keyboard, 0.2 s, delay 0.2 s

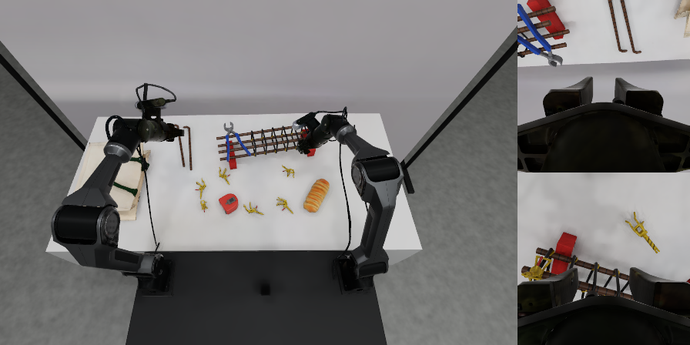R 197 843 615, -18 94 29, -83 1 -55, 57. L -284 695 560, 7 79 60, -100 3 8, 26. Camera 1003, 1 86 51, 100 -1 0

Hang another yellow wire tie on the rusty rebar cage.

R> a18 f7 s14 q5 l1 L> x1
